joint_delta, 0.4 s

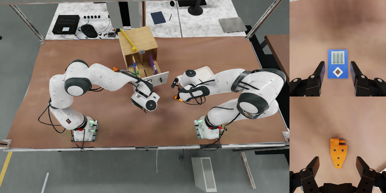R joints 23 -14 23 -169 15 156 -29, 241 -303 68, 0 0 -100, 88 -48 0, 78. L joints -45 28 -37 -120 58 129 -128, 179 -20 71, 43 4 -90, 9 -100 0, 51. Camera -274 -8 1192, 41 1 -91, -1 -100 -2

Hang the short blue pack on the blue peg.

R500500500500500500500501 L508501491500500499499499
